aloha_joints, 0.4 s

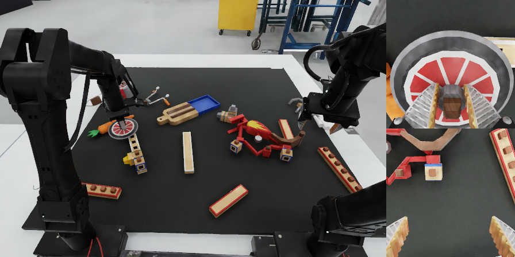R joints -4 71 67 -71 2 8, 242 -313 203, 24 -6 -97, -23 -97 0, 70. L joints 0 111 81 -53 0 64, 384 288 77, 10 0 -99, -90 -43 -9, 22. Camera -195 -3 566, 75 4 -66, 4 -100 -1
[-0.001, 1.941, 1.409, -0.918, 0.003, 1.124, 0.24, -0.071, 1.245, 1.165, -1.236, 0.033, 0.132, 0.77]

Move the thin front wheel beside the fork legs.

[-0.051, 1.995, 1.482, -0.999, 0.006, 1.073, 0.00, -0.071, 1.245, 1.165, -1.236, 0.033, 0.132, 0.77]
